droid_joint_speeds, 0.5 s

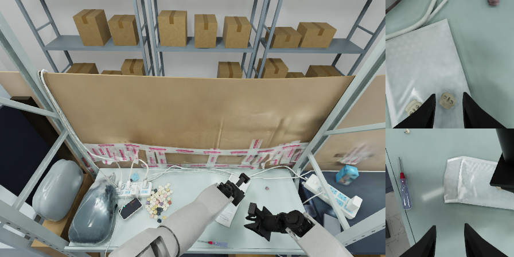R joints 6 -37 25 93 1 -18 44, 442 -173 112, 27 61 -75, 91 -41 0, 30. L joints 31 3 -62 -48 25 25 8, 603 -168 49, 39 -49 -78, -78 -63 1, 28. Torso joints -62. Base. Camera 161 62 944, 71 -1 -71, 0 -100 1

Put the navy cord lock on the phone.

[0.00, 0.00, 0.00, 0.00, 0.00, 0.00, 0.00, 0.66, -0.02, 0.37, -0.04, -0.44, -0.03, 0.12, 0.18, 0.69, 0.000, 0.000, 0.000, 0.000]
